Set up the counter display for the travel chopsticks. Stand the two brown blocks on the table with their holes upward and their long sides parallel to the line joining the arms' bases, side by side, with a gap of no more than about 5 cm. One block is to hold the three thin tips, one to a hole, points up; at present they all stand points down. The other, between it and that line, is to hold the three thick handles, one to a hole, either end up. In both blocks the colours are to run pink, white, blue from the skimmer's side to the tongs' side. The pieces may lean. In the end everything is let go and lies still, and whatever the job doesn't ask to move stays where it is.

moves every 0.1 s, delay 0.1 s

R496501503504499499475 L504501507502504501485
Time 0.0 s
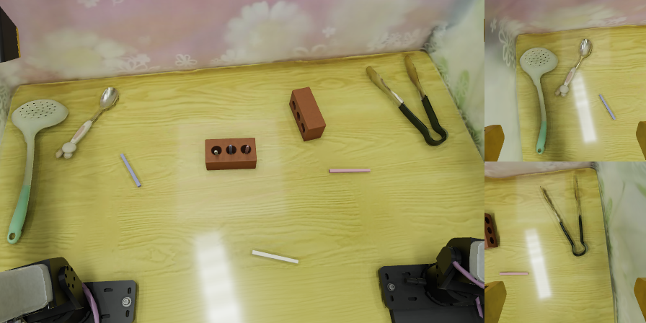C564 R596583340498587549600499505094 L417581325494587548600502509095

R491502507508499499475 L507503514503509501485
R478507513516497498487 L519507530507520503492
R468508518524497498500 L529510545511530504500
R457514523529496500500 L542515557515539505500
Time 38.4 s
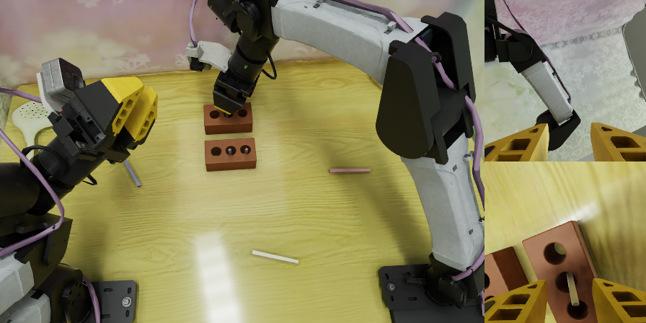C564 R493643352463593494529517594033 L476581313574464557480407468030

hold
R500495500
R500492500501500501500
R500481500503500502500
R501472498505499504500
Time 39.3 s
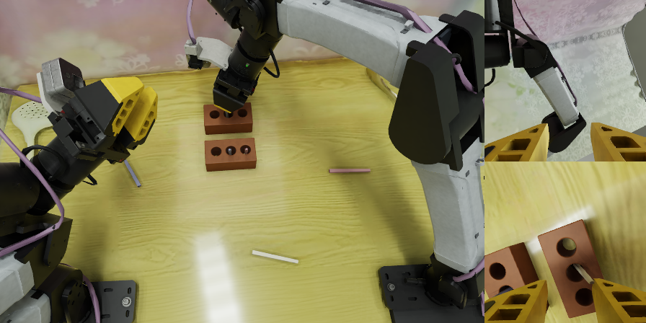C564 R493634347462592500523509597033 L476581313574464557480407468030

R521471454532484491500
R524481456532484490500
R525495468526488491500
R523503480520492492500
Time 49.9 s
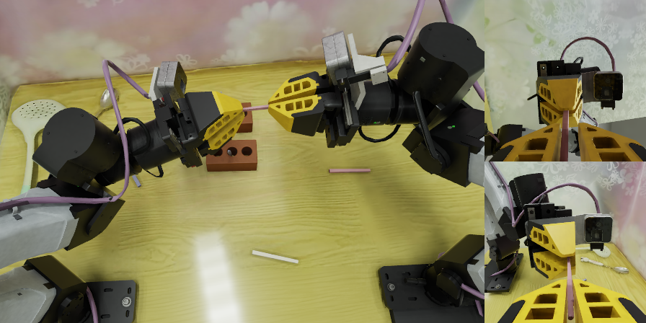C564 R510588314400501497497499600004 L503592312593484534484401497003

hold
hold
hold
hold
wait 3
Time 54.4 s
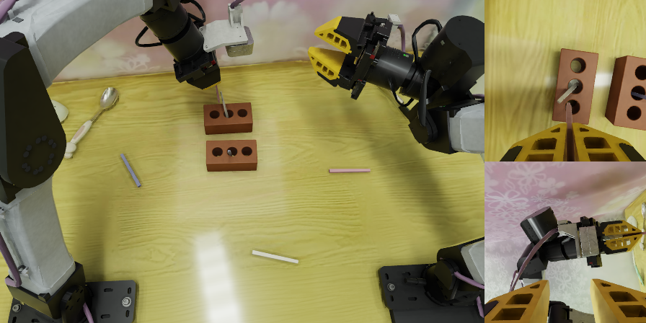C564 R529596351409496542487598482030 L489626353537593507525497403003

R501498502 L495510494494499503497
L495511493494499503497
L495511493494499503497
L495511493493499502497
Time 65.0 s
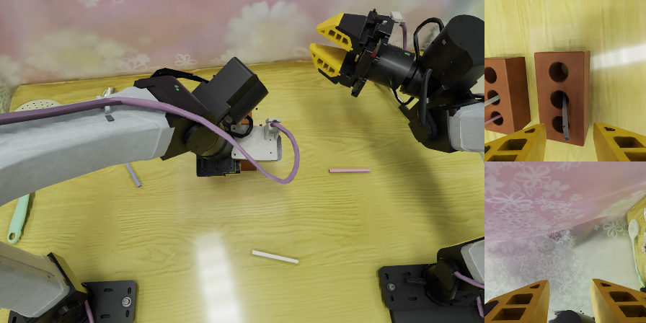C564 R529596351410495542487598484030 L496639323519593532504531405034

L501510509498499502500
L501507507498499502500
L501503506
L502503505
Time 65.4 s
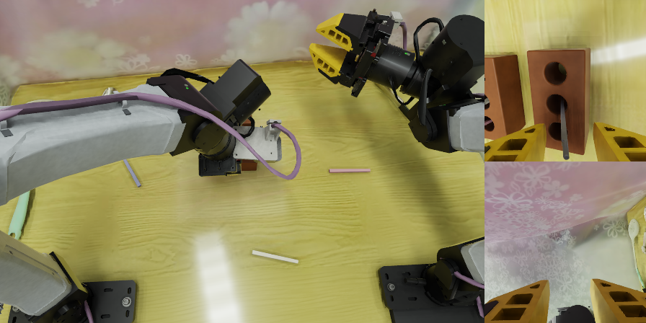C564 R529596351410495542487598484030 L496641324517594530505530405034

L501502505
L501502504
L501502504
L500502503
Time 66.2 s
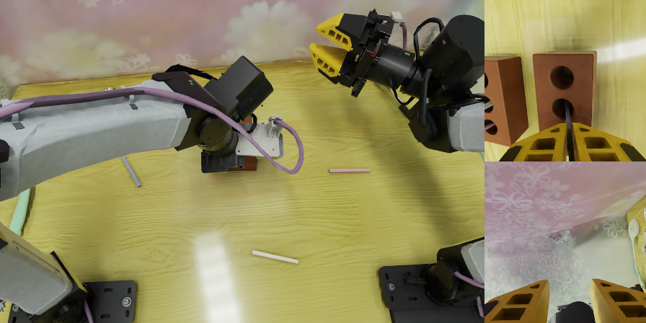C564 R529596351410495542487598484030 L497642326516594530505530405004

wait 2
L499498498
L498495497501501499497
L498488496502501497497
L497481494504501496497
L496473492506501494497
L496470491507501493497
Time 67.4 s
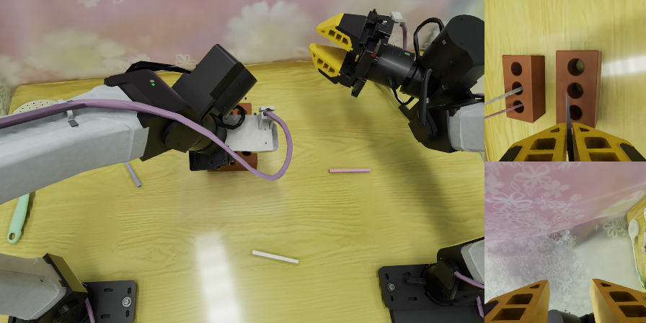C564 R529596351410495542487598484030 L495627323527587541509540409004

L504464498507499484497
L513466503504498478497
L529468514499497466497
L540468524496495457497
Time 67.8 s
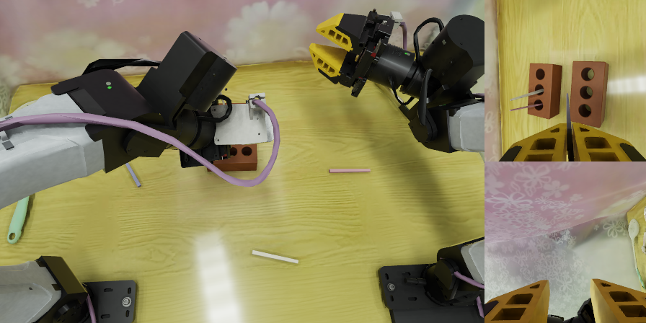C564 R529596351410495542487598484030 L496617324540579545518542411004

L544464530494496451497
L546460532493499448497
L540455531492504448497
L533449529493508448497
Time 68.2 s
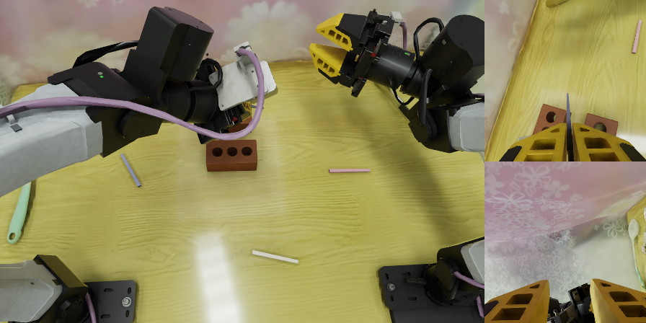C564 R529596351410495542487598484030 L505612335567559544540521411004

L522443522495513449497
L514439515497518450497
L502443505499523455497
L494446498501527460497
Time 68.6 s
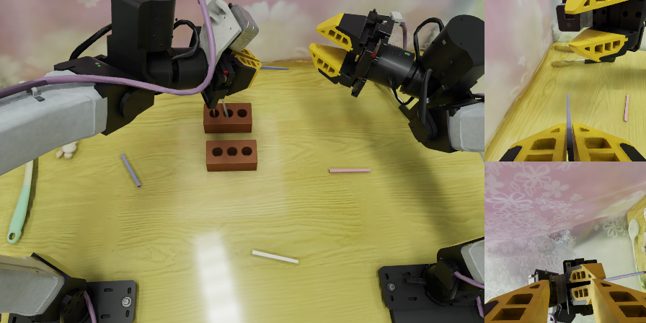C564 R529596351410495542487598484030 L508601345589526536539495408004

L495459494502526471497
L500471492503523479497
L508483493504517488497
L513488498504511494497
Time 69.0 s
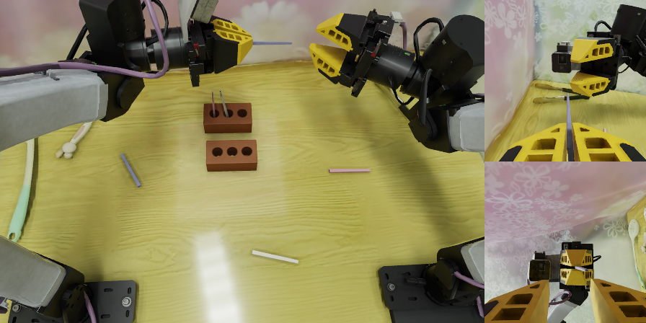C564 R529596351410495542487598484030 L506597347598505520520483403004

L511487499505507496497
L508487498505504497497
L505489495505503497497
L505491496504503498497
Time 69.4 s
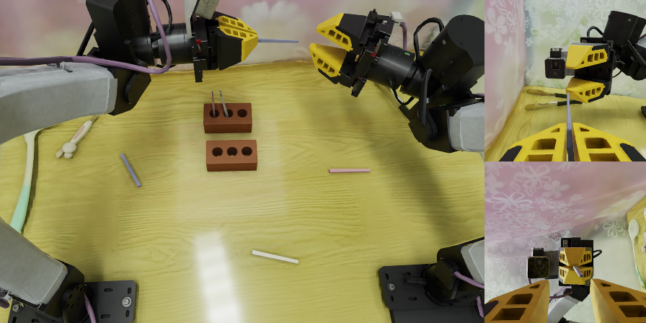C564 R529596351410495542487598484030 L508595348599503517517484403004

L505492496504503498497
L504493496504503498497
L504493497503502498497
L502495498503501499497
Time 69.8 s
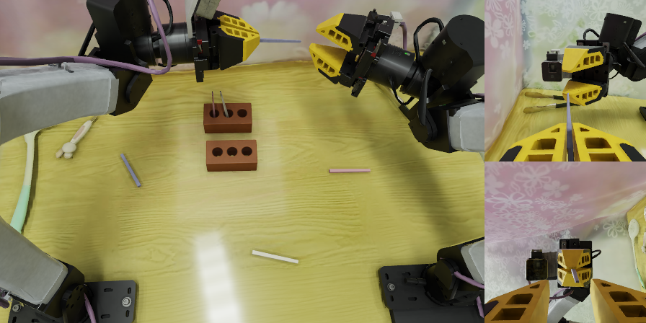C564 R529596351410495542487598484030 L508594347599501515515486402004

L501496500
hold
hold
hold
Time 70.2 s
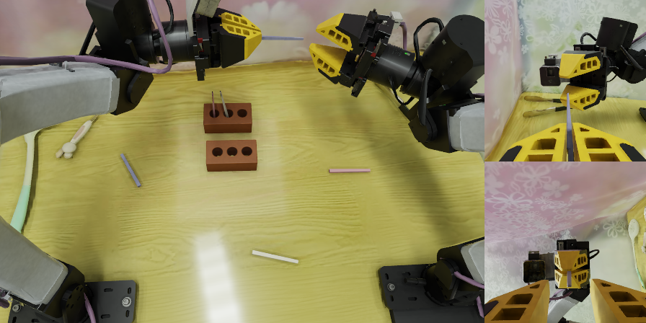C564 R529596351410495542487598484030 L509593347599500514514487402004

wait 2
R497500499500499500500
R494499498
R487498497501496500500
R482496497501494500500
R476495497501493500500
R473493496502492501500
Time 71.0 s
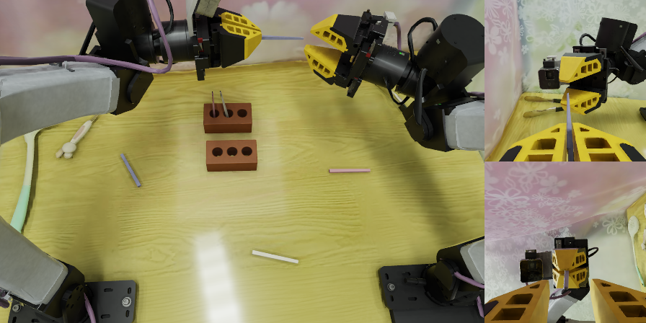C564 R525596351408495539488598483030 L509593347599500514514488402004

R475494496502493500500
R478495497501494500500
R485495498501496500500
R489496499501497500500
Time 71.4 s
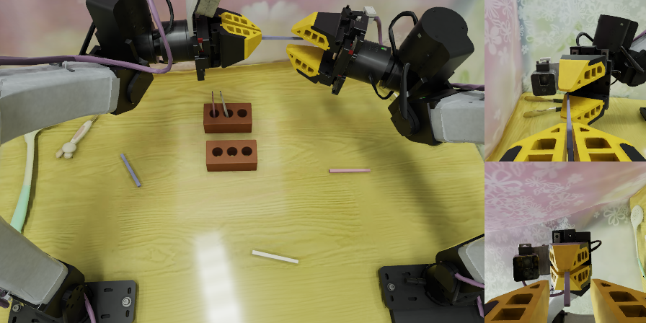C564 R518594350406494532488598484030 L509593347599501514514488402004

R493499499
R495499500
R496499499
R496499500
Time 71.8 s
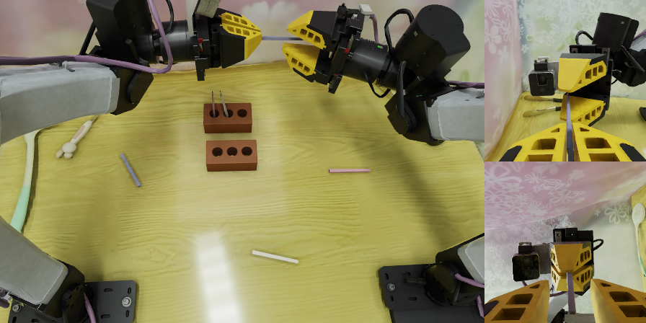C564 R518594350405494532488598483030 L509593347599501514514487402004

R496499499
R496498500
R497498499501499500470
R498499500501499500470
R499501499500499500489
hold
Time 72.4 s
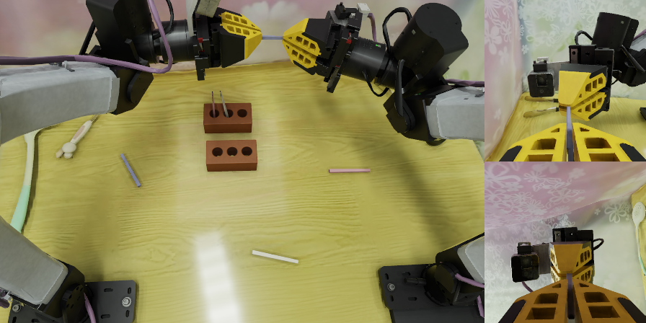C564 R517594350405494531489598483003 L509593348599501514514488402004

hold
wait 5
L500500499499500500523
L500500499499500500523
L500500499500500500517
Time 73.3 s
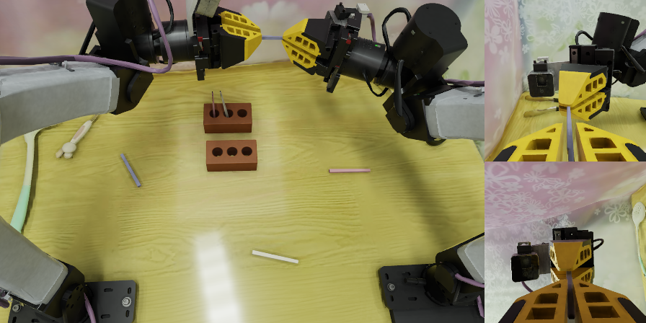C564 R517594350405494531489598483003 L509593348599501515515488402025

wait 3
R503500500500501500497 L494499499500499500500
R505500500 L488499498500497500500
R511501500500503500497 L471496497501493500500
R517502499500505500497 L457492496502489499500
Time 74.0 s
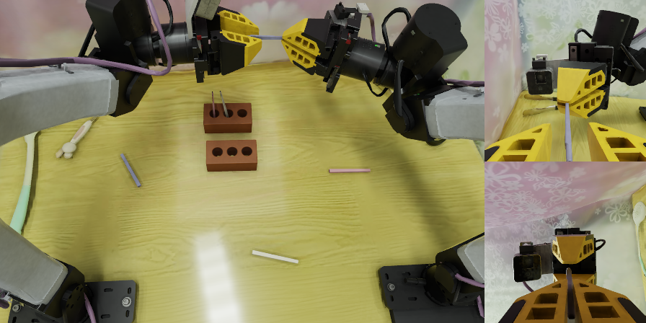C564 R517594350405494531488598484003 L507594346599501516516486402025

R518505504503507496497 L451493489505485500500
R516505509507508492497 L455496480507485502500
R503506519515508482497 L473510465510488506500
R493509529520508475497 L486522457511489510500
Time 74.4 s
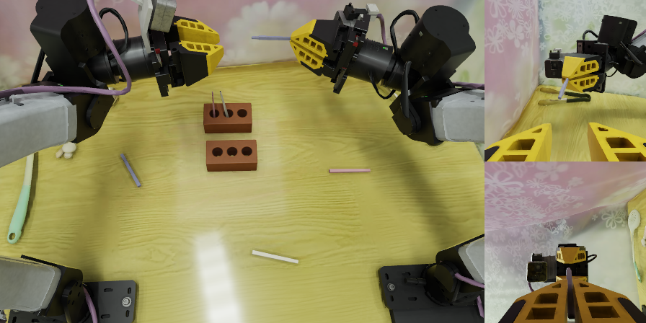C564 R520596351406498535494599489003 L492592339595501530530492405025

R484509534526506469497 L500539454509494513507
R480516533527503464497 L510549454508497515507
R478530528524500460497 L516556457505501517500
R481538523523498458497 L518560459504503518500
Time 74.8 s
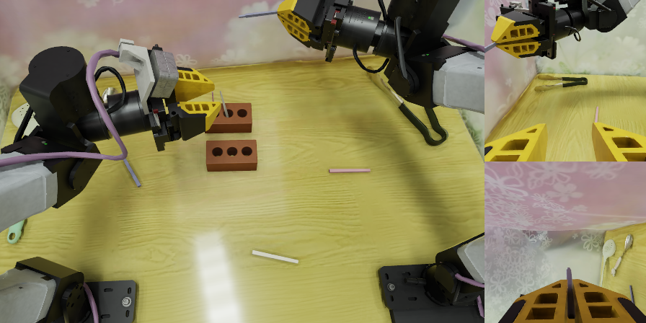C564 R513591362408510539520596521003 L495604321595510530530503405032

R485541515522494457497 L518559461504507519500
R487542509521490456497 L519560461503509520500
R490543502520486456497 L518559459503512521500
R493544496519483456497 L518560457503514522500
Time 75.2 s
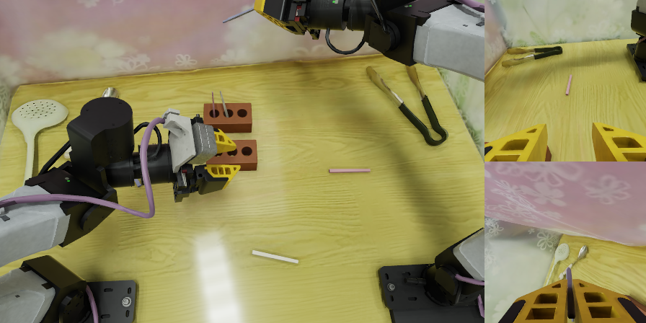C564 R505596368413533537548573548003 L502621306594527519517509402032

R497547488517479457497 L515561456502516523500
R501547484516476458497 L513561454503517523500
R505546479514472459497 L509553458503516520500
R508545475512470460497 L506546463503515517500
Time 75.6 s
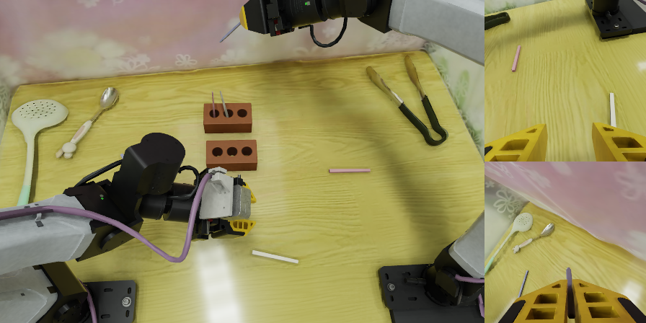C564 R500604366422556528556541572003 L509638289588548499494510401032

R512544470510467461497 L502530477502509511500
R515544466507465462497 L501519487501506507500
R518542465504465465497 L500508496501502503500
R520540464502465467497 L500505499
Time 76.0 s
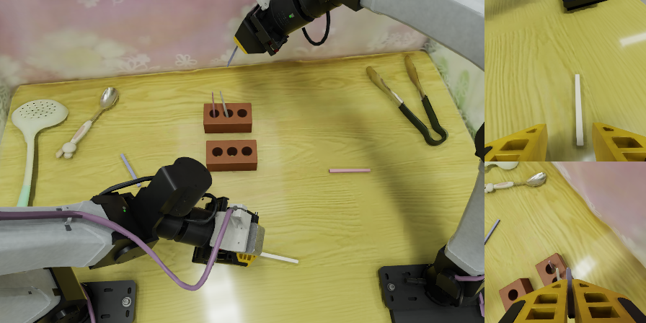C564 R499612360437576515537513592003 L510645283583555492484510402032

R518540470498472473497 L500504500
R515539477495480479497 L500503500
R511537485493489485497 L500503499
R509534491492496489497 L500503499
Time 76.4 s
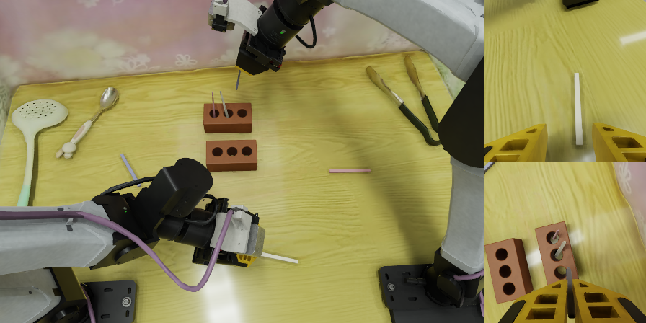C564 R500622355450587502517507598003 L510645283583556493484510402032

R508524493493499492497 L500503500
R507516494494500494497
R507509493495500495497
R507507492495500496497
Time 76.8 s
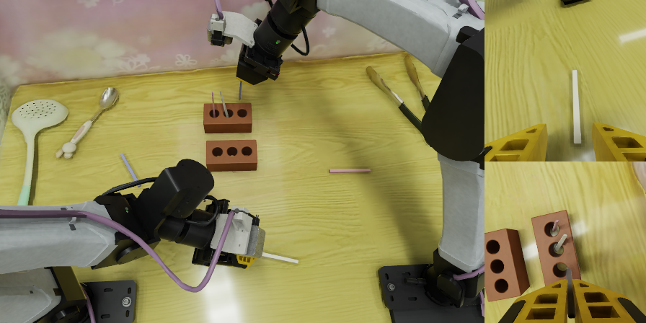C564 R500627355453588500516508598003 L509647283582557492484510402032

R507508492495500496497
R508508491495500495497
R508508491495500495497
R508509491495500495497
R506508492495500496497
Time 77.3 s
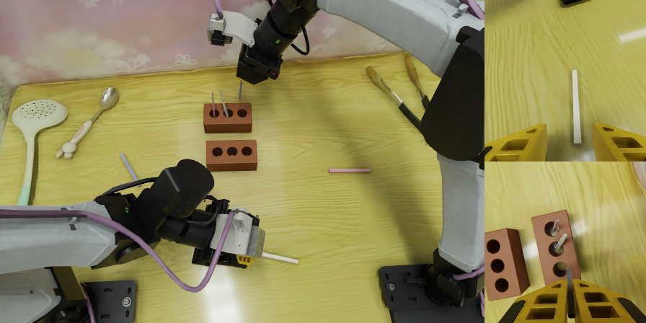C564 R501627354454589499516510598003 L509647283582557492483510402032

R504506495497500497497
R503503497
hold
hold
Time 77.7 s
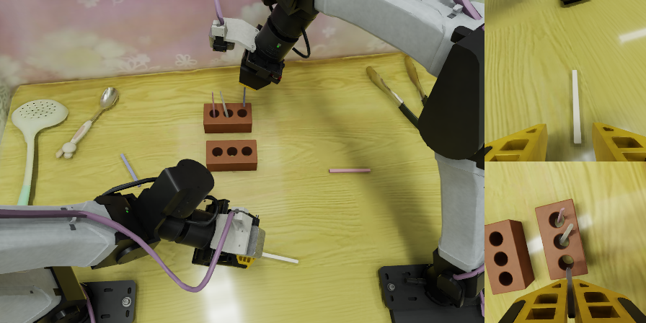C564 R502629353457590496516512598003 L509647283582557492483510402032

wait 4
R498500498500499500497
R496502496
R495504497499499500497
R496506498
R498506500
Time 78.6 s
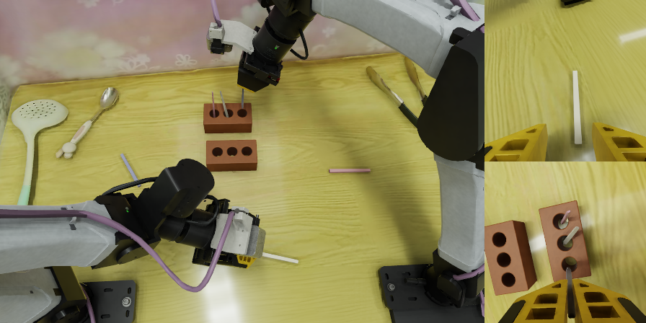C564 R501629352457590496515512598003 L510646283582557492483510402032

R499506501
R499506501
R499506501
R499506501
R499506501
R500505501
R500504500
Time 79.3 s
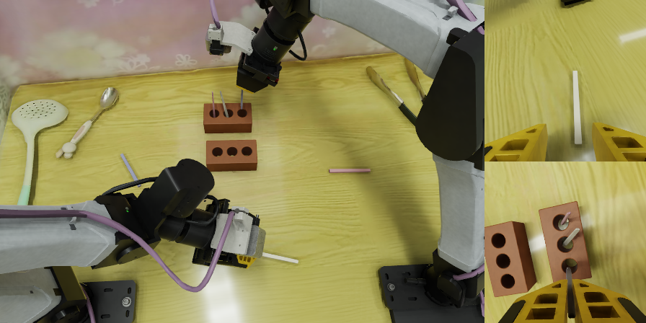C564 R501630352457590495515512598003 L510646283582556492483510402032

R500502499
hold
hold
hold
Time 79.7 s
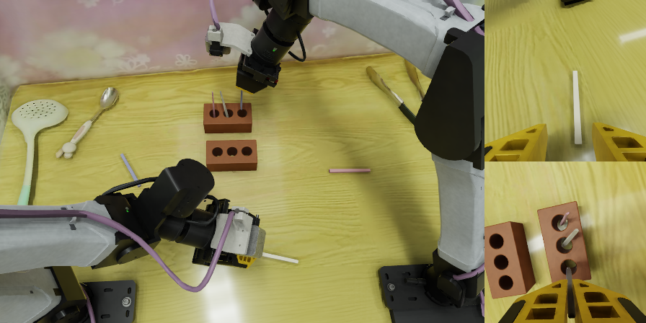C564 R501631352457590495515512598003 L510646283582556492483510402032

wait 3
R500502500499500499497
R501505500
R501505500498500499497
R501507500
R500508500498499499497
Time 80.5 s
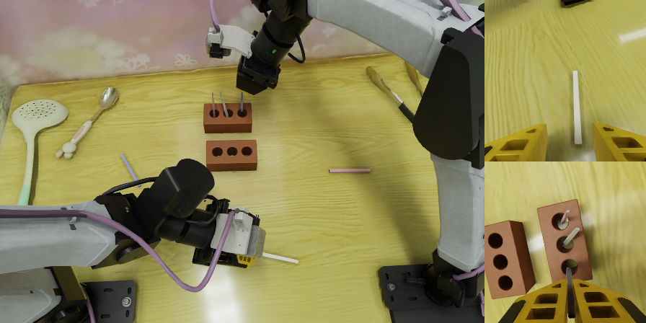C564 R501632352458590494515513598003 L510646283582556492483510402032

R499508500
R499509500498499499497
R499508500498499499497
R498507500
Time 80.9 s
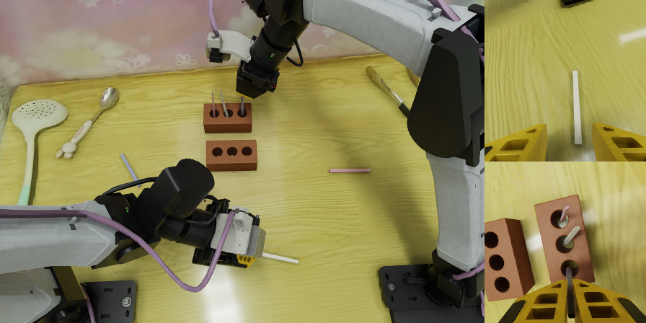C564 R501636352459591492516515598003 L510646283582556492483510402032

R498506500498499499497
R498506500
R498506501498499499497
R498505501
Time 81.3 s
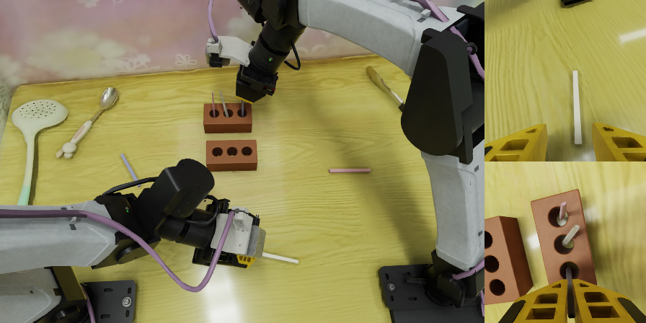C564 R501639352461592490516517597003 L510646283582556492483510402032

R498504501
R498503501499499500497
R498505501
R498507500498499499497
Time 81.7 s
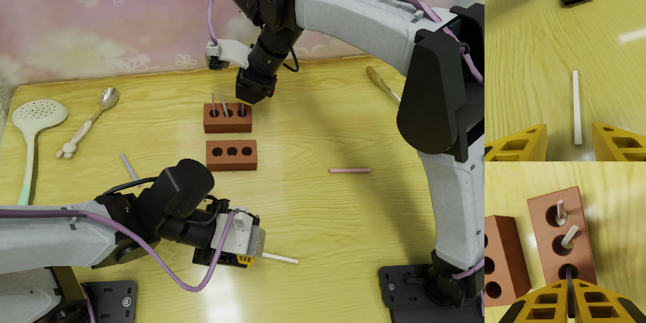C564 R501641352462592489516518597003 L510646283582556492483510402032

R497503501
R497499502
R498496501
R498494501
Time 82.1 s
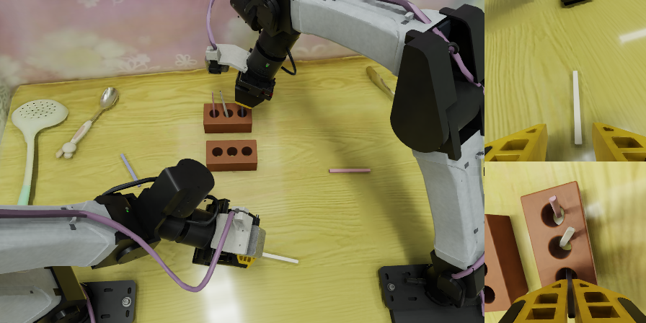C564 R501643352463592488516519597003 L510646283582556492483510402032

R498495501
R498495501
R499496500
R500499499
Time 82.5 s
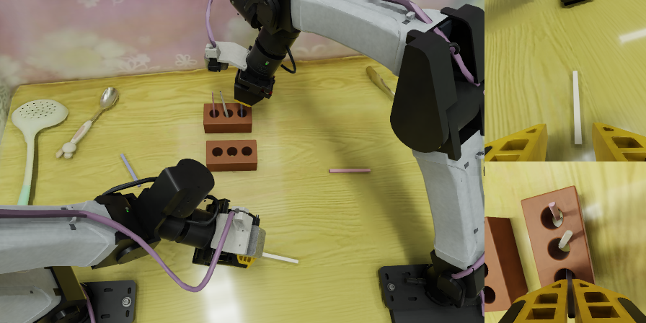C564 R501642353462592489516518597003 L510646283582556492483510402032

hold
hold
hold
hold
